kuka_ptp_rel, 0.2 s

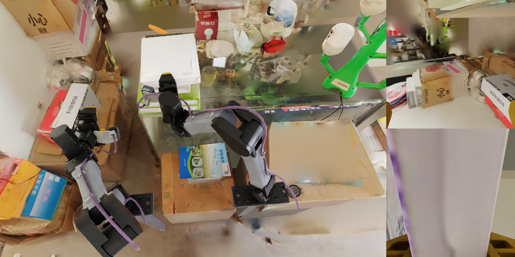R joints 50 115 66 50 48 -92, 430 62 216, 100 3 1, -1 2 100, 35. L joints 34 50 24 -2 39 108, 287 330 173, 92 -14 -36, -36 3 -93, 93. Camera -168 -7 896, 47 -2 -88, -8 -100 -2

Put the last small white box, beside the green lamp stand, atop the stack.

R: PTP_REL {A1 0.29, A2 0.74, A3 0.89, A4 -0.47, A5 -0.08, A6 0.39}
R: GRIP(0.0)
L: GRIP(93.0)
